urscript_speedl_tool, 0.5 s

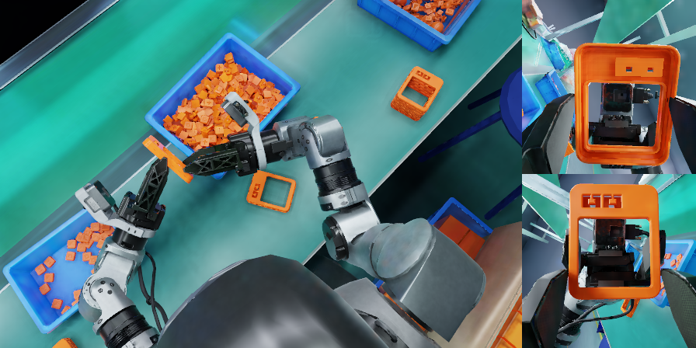R -102 579 188, -96 -6 -27, -18 88 43, 63. L -140 569 190, 42 -33 85, 19 -88 -43, 63. Camera 776, 0 96 29, 100 0 0

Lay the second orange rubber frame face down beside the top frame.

speedl(in_tool([0.000, -0.001, 0.001, 0.00, -0.01, 0.00]), a=5) # right
rq_move(1) # right
speedl(in_tool([0.000, -0.001, 0.000, -0.01, 0.00, 0.00]), a=5) # left
rq_move(89) # left
